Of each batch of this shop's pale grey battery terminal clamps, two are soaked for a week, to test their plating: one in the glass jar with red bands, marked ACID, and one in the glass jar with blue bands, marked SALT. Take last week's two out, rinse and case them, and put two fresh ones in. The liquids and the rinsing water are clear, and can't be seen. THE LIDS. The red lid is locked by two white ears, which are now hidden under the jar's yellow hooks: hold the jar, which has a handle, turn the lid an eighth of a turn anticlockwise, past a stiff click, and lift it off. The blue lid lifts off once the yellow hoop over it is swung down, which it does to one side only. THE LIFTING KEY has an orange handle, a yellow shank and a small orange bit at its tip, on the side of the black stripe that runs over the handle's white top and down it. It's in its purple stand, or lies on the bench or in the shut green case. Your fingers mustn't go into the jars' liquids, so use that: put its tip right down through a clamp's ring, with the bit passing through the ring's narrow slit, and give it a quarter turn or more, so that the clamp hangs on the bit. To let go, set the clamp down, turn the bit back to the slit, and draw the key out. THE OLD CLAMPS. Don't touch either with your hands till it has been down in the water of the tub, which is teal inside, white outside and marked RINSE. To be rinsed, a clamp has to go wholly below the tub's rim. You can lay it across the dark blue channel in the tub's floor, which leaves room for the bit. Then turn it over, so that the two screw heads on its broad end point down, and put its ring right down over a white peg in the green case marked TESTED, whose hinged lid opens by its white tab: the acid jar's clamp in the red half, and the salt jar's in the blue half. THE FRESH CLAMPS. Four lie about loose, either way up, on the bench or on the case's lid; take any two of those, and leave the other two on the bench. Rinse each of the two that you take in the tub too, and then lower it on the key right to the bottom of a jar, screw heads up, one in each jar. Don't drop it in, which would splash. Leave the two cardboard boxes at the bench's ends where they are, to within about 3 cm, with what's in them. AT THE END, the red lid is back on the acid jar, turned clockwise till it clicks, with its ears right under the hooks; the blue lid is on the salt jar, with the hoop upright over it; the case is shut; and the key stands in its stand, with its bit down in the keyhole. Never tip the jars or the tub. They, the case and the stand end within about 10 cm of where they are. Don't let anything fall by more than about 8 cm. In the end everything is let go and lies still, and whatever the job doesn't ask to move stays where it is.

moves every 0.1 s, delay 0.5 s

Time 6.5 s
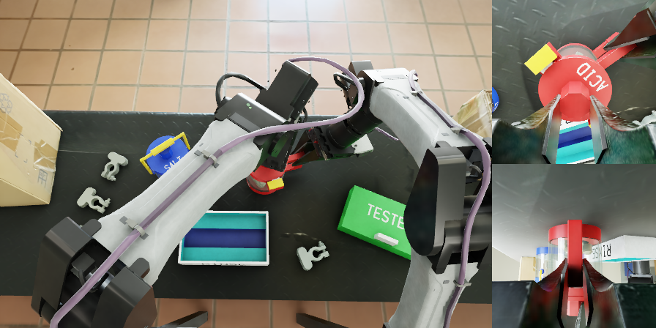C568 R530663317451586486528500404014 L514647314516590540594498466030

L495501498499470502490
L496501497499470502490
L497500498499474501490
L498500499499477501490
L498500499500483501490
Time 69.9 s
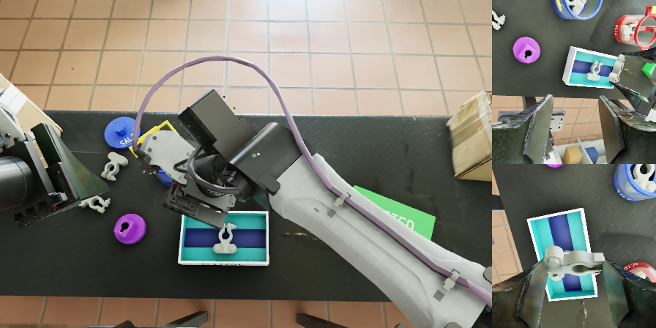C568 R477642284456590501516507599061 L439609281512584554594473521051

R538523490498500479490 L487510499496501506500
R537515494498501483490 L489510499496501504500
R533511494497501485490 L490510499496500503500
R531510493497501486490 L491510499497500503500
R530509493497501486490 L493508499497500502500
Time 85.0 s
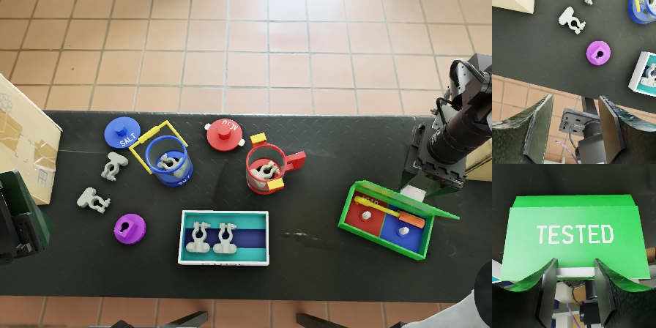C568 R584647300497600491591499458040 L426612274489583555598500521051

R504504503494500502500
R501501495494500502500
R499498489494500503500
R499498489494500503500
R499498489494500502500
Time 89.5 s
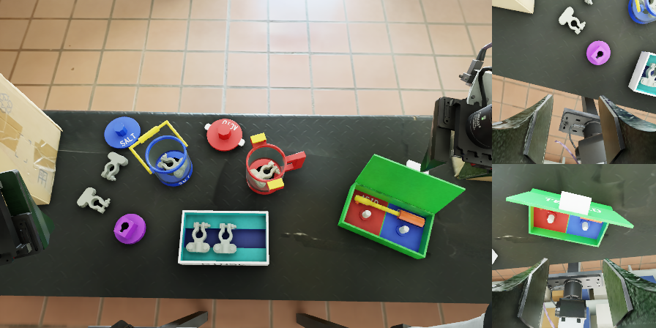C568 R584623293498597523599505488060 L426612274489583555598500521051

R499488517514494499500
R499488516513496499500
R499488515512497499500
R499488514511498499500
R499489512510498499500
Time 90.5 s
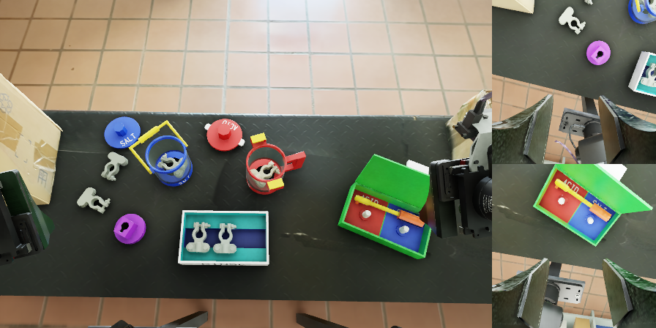C568 R577620281491588547599501516060 L426612274489583555598500521051

hold
hold
R504509504498493493465
R508518509497485486465
R507533514493476479478
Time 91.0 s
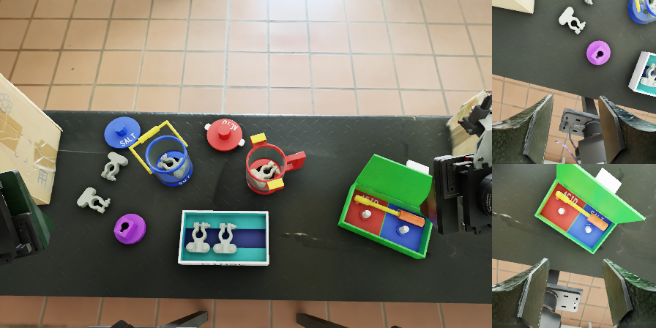C568 R577618282491585551598500518060 L426612274489583555598500521051

R506544518489469474500
R506551520487465471500
R508552521487463469500
R509551521489463469500
R508551522489463469500
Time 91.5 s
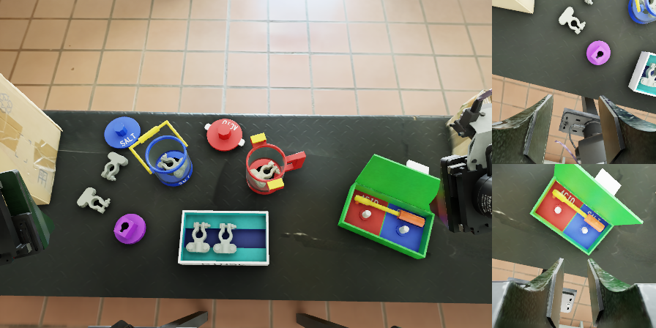C568 R577622283492587548596493528026 L426612274489583555598500521051

R506548519491467473500
R505546518492472477500
R506539510494482483500
R507534504495489488500
R507520501497495492500
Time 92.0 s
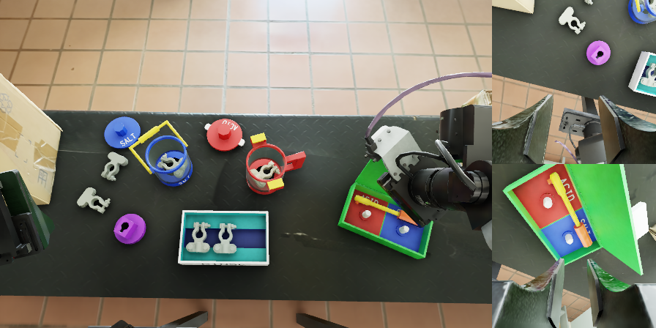C568 R575648289502596527562478575026 L426612274489583555598500521051

R506509502499497494500
R505502502499499495500
R505502499498499495500
R504503496497499495500
R504503496497500495500
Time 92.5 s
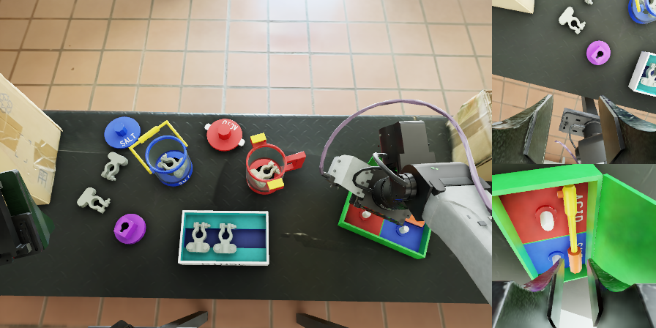C568 R575662291510597521543477587026 L426612274489583555598500521051

R503503496497500496500
R502503496497500497500
R502501496
R501501497
R500500497
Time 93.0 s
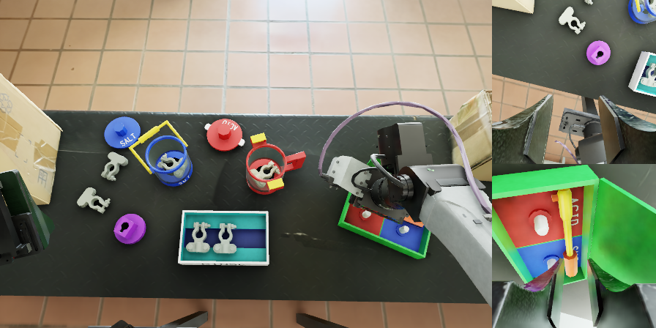C568 R576662292512597523541475588026 L426612274489583555598500521051

R499501497
R499501497
R499500498
hold
hold
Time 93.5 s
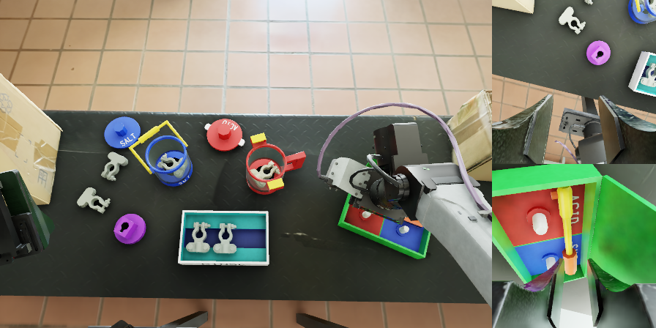C568 R576662292514597522540474588026 L426612274489583555598500521051

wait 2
R500508500
R500516503501500501500
R500520503
R500519507503500501500
R500514511505500501500
R500513512505500501500
R500508511505500501500
R500504511505500501500
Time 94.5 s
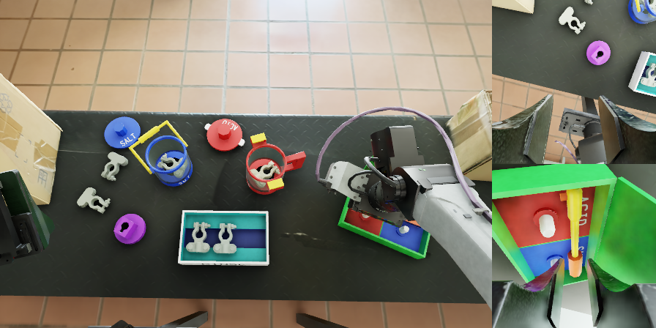C568 R576667289515598516540479589026 L426612274489583555598500521051

R500504510505500502500
R500503508504500502500
R499502507503500502500
R499501507503499502500
R499500506
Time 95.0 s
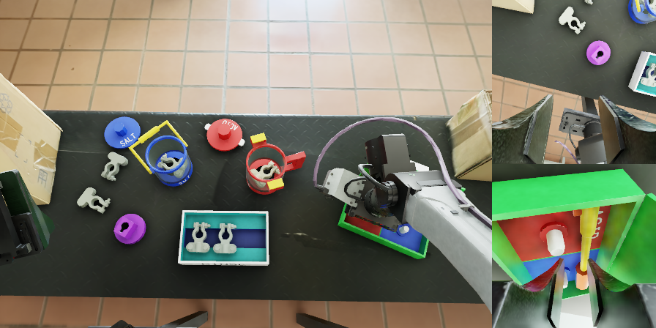C568 R577671290515597517540478589026 L426612274489583555598500521051

R500499504
hold
hold
hold
hold
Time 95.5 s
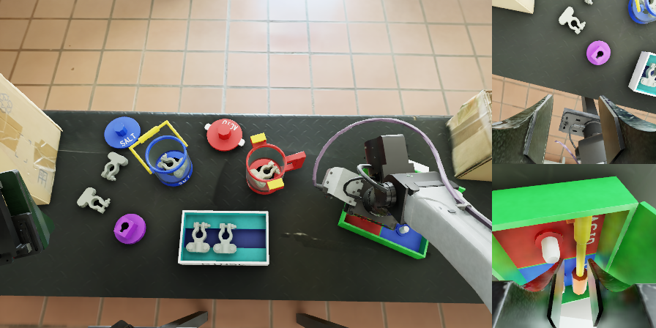C568 R576672291514597519540476589026 L426612274489583555598500521051

hold
R500499500500500499475
R500499500500500499475
R500499500500500499489
R500499500500500500493
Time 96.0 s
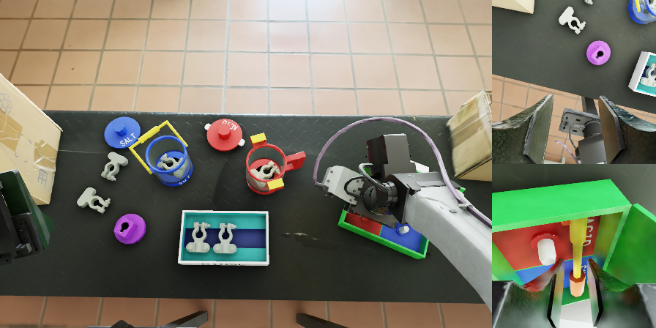C568 R576672292513597520539476589026 L426612274489583555598500521051

R500499499500500500493
R500500499500500500493
R500488494498501500493
R500477489495501499493
R500461490496500500493
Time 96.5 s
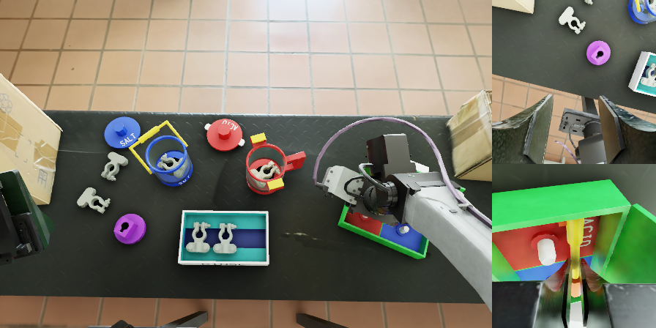C568 R576672292513597520539476589009 L426612274489583555598500521051

R500448494497500500493
R493443492498508504493
R486445485496515509493
R474451475492526516493
R464454469490533521493
R456455466488539525493
R451456464487541527493
R449457466486543528492 L513498506507507499493
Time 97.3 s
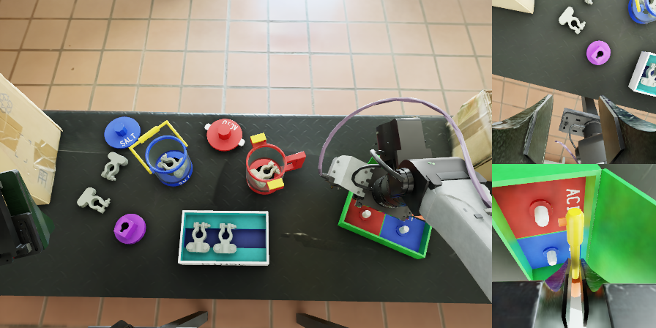C568 R576656292512597519544478587009 L426612274489583555598500521051

R448457468486544529492 L525496512513513499493
R448459474486545530493 L546496515521523499495
R448460479487545530493 L561492520529531499500
R448462487487545530493 L570492520532535499500
R448462494488545531493 L573491520533537498500
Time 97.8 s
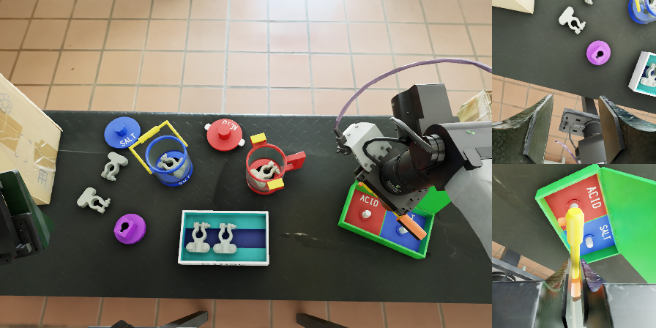C568 R563640286491599512579500561009 L426612274489583554598500521049

R449465503488545531493 L565489522531533498500
R449468511490545531493 L557484522529528497500
R449474519490544531493 L552479524530526496500
R450480524490543531493 L554475524532526496500
R452482529490542531492 L564475521535531495500
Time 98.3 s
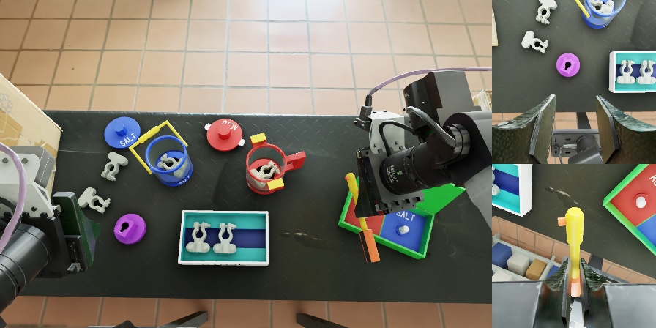C568 R546630282465593511593534511009 L449615275513567573599498484044

R455482532491541530493 L574474517537535494500
R457481530493537529493 L574479514535535493500
R459481527494534527493 L571480512533533493500
R465482522496527523493 L557481510528526493500
R472482518498521519493 L545483509523521495500
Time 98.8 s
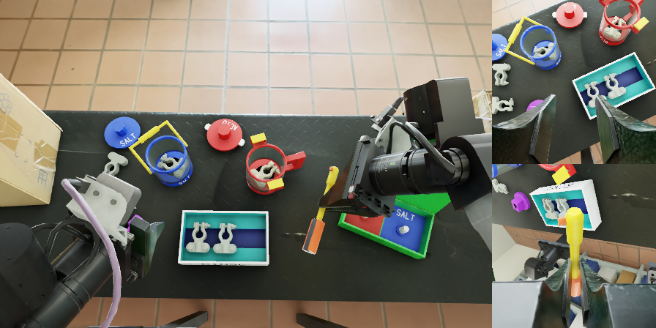C568 R531626286447581523570558458009 L472616279546544577584505446044

R483482517501515513493 L528480507518513495500
R490483514504510509493 L516478505515508495500
R495483511505506506493 L510478502513506496500
R496485508505503504493 L508482501511505497500
R496486506505502503493 L507486500509505498500
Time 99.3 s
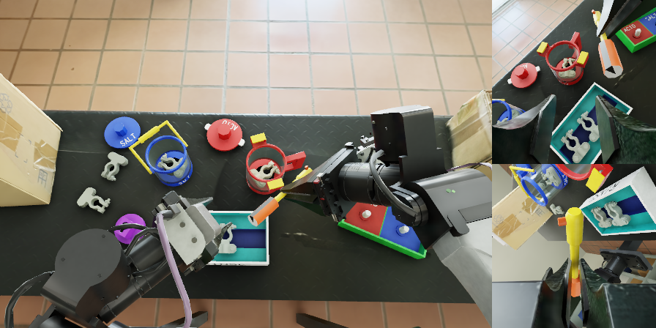C568 R518627291439571534534563430009 L496620280576525560558517420044

R496487505506501503493 L507488499508504498500
R497488505506501503493 L505490499506504498500
R498491503504500502493 L504493499504502499500
R499497502 L501495500503501499500
L500497501
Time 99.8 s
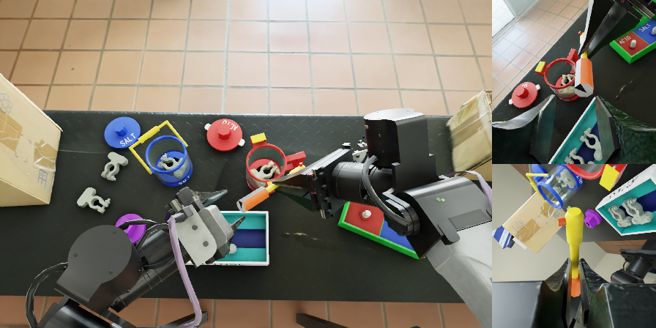C568 R516626293438569538525563426009 L499617282579519559555522419044

hold
hold
hold
hold
L507501507500500500500
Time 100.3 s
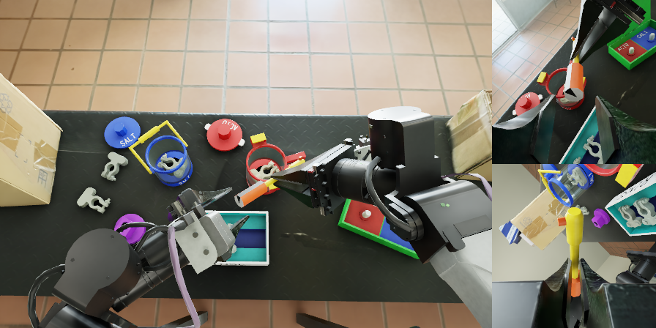C568 R516623294437565542523567430009 L501614281581514557553526419044

L515501515502501499500
L520503518
L520505519
L516502515501499499500
L513501514
L507497510
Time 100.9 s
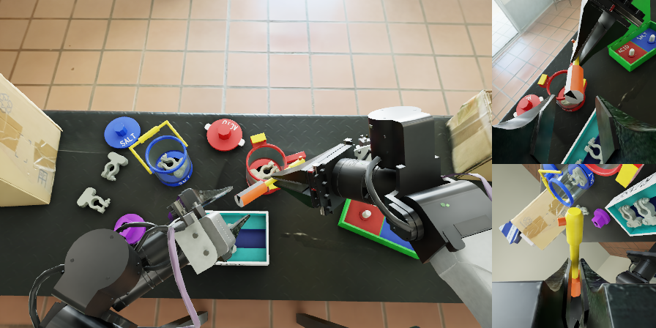C568 R516623294437565542523567430009 L502614282582513556551526418044

L503495508501497499500
L500495506500497499500
L500496505
L500496505
L500496505
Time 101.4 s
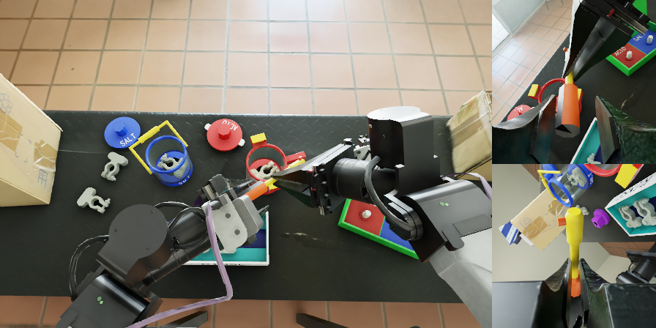C568 R516623294437566542523567429009 L510619287584516552548525416044

L500495504
L500494503
L501493502
L501494501
L501495500
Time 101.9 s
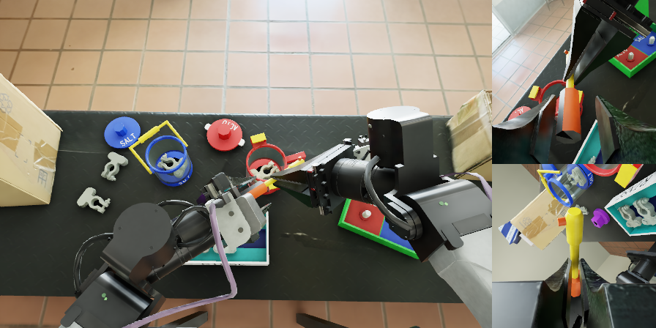C568 R516623294437566541523567429009 L510619287583516553549526417044

L500498500
hold
hold
hold
L500500500500500500460
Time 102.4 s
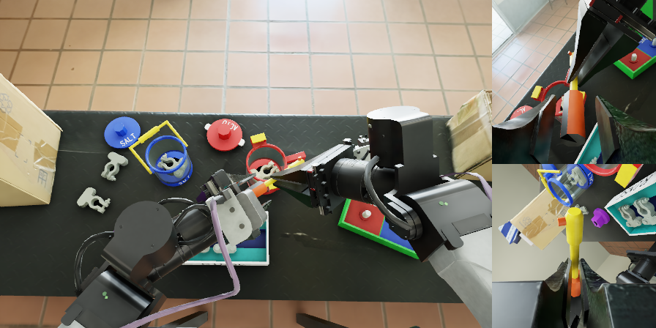C568 R516623294437565541523567429009 L510618288582515555550526417044

L500500500500500500460
L500500500500500500475
L500500499500500500481
L500500499500500500481
L500500499500500500481
R500499500500500500524
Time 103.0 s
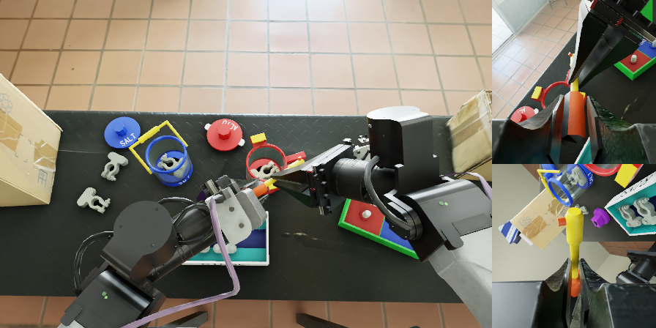C568 R516623294437566541523567429009 L510617288582515555551525418020

R500499500500500500524
R500499500500500500519
hold
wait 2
R509497489500497497500 L487506492496499501490
R519494477499494495500 L475512484492497503490
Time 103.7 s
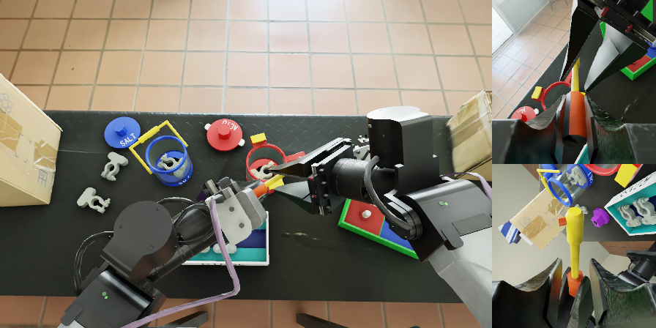C568 R516623294437565541523567429031 L510617288582515555550525417020

R533491474503489488500 L462509490484488503490
R544488475508485482500 L456510499476480503490
R551492478512479475500 L457509511467473503490
R554500477513474470500 L457505518464467503490
R558509477513471466500 L456509522461464503490
R562515479512469462500 L453516522458462503490
R565516480512468460500 L451520519457461503490
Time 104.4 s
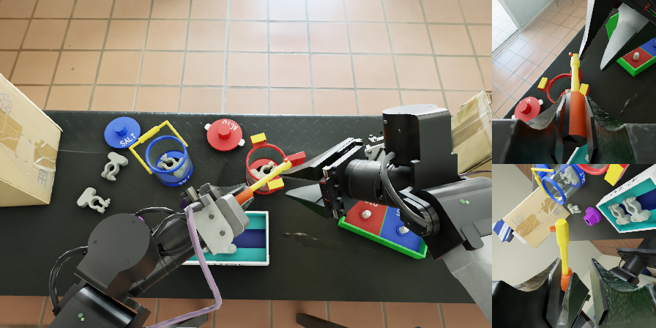C568 R523619292440569540533567433031 L501614286577518561558520421020

R567513481513468458500 L451520516458460503490
R567512482513468458500 L452521512458460503490
R568510483514468458500 L452522510458460503490
R565507482513471460500 L451526508458460503490
R563503482513473462500 L452528504457461504490
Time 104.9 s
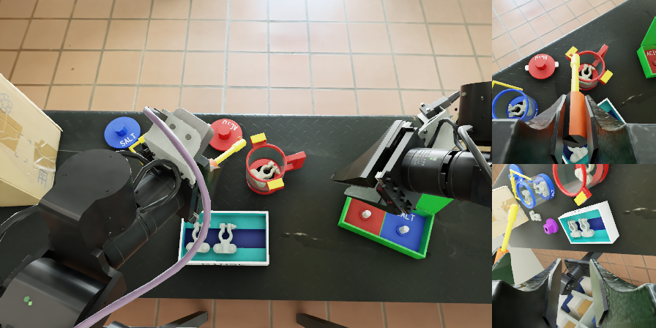C568 R546615289458580542576556469031 L486609300544550575588491454020

R550502482510479469500 L454527505459463503490
R539505482506485475500 L457525506461465503490
R524510486501490484500 L464523503468471502490
R514510490499494490500 L471520499473477502490
R509509493498497494500 L481517488479486502490
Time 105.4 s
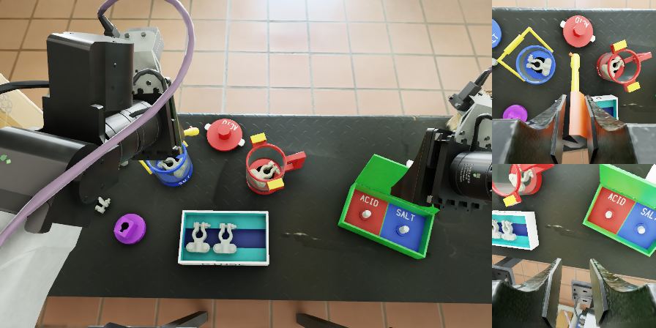C568 R569616286481585549598518506031 L470611313510580559598483506020

R507509493498499495500 L487513483484492502490
R506509493498501496500 L491514479486495502490
R506509493498502497500 L492513482488497501490
R505506495499502497500 L492512486490497501490
R504501498 L492511487491498501490
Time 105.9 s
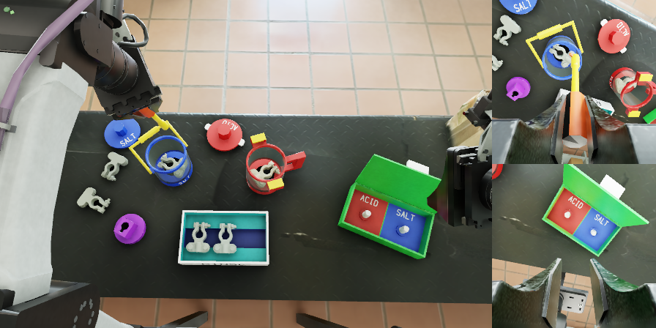C568 R576616284488585552598503518031 L461614323495592539592488538020

R502500500 L493510489492498501490
L496509492493499501490
L498507495495500501490
L499504497
hold
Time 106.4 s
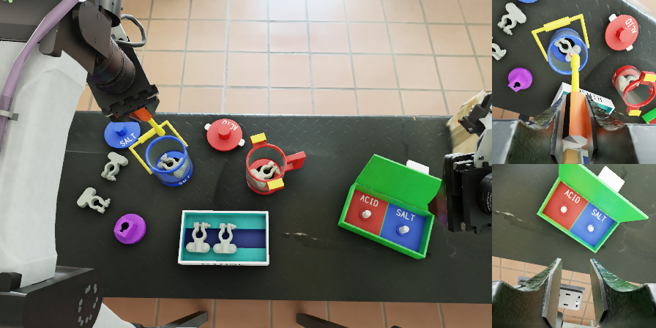C568 R577618282490586550599501517031 L459615320494594535591491541020

hold
hold
hold
hold
L500509502497501500490
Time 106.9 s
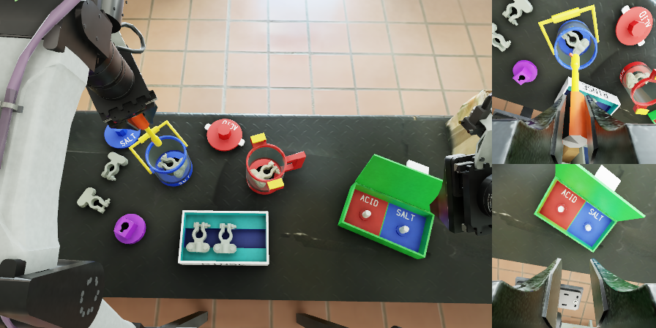C568 R577618282491586551599500517031 L458617318493596529591494542020

L500519504494502500490
L501531511494503500490
L502540518495503500490
L502544511497503500490
L501543505500503500490
L501534503500503499490
L502519506503503499490
L502506511505503499490
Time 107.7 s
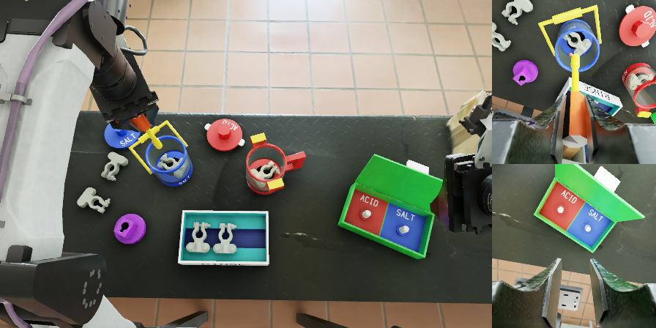C568 R577618282491586551599500517031 L458623319492597523591497542020

L502509509503503499490
L502507505501503499490
L502507503
L502506502
L502506502
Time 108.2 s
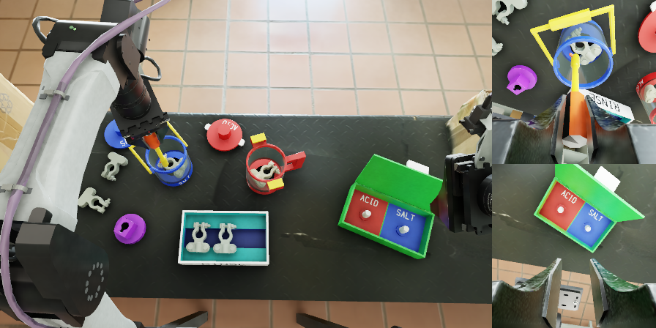C568 R577618282491586551599500517031 L458638320492598517591500542020

L502506502
L502506502
L502506502
L502505501
L502504501
L502503500
